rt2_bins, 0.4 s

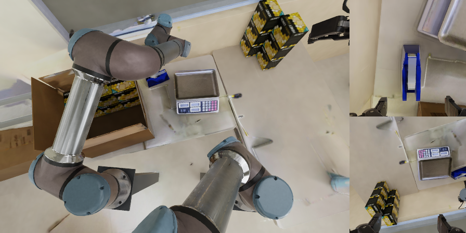R 369 -358 850, 49 -4 -87, 8 100 0, 88. L 755 145 225, -11 25 -96, -92 -39 0, 87. Camera 73 -7 1187, 30 3 -95, 1 -100 -3

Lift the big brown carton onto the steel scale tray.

0 144 173 106 129 137 136 0 127 127 223 127 127 140 0
